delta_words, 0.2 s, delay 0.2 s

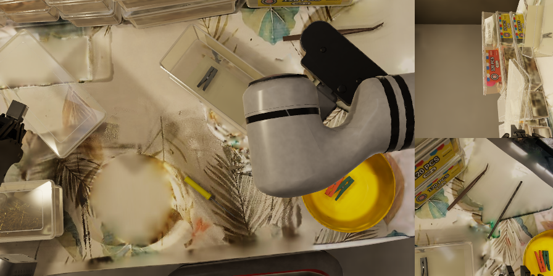R 47 772 113, 10 99 10, 73 0 -68, 16. L -310 716 152, 38 3 92, -1 100 -3, 2. Camera 856, -10 98 15, 100 10 0

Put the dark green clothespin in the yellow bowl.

R left 52 down 1 away 41 ccw 3 open 1 L right 0 close 2
